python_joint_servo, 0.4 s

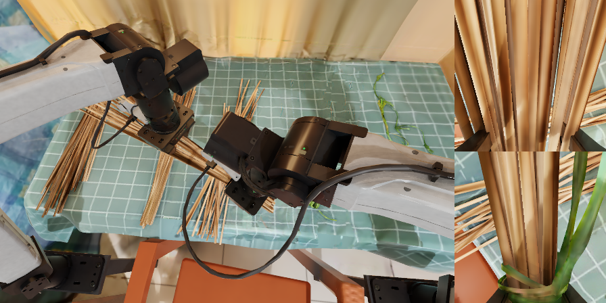R joints 65 110 94 -57 3 8, 192 -15 127, 16 24 -96, 83 -55 0, 29. L joints -42 116 104 -79 -1 -103, 287 143 126, 0 1 -100, 87 -49 0, 43. Camera 61 -6 564, 43 6 -90, 7 -100 -4
right.servo_j([1.126, 1.920, 1.635, -0.998, 0.046, 0.133])
right.gripper.move(0.029)
left.servo_j([-0.740, 2.020, 1.821, -1.378, -0.014, -1.800])
left.gripper.move(0.043)

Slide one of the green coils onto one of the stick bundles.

right.servo_j([1.126, 1.907, 1.620, -0.989, 0.046, 0.133])
right.gripper.move(0.000)
left.servo_j([-0.740, 2.020, 1.821, -1.376, -0.006, -1.800])
left.gripper.move(0.000)
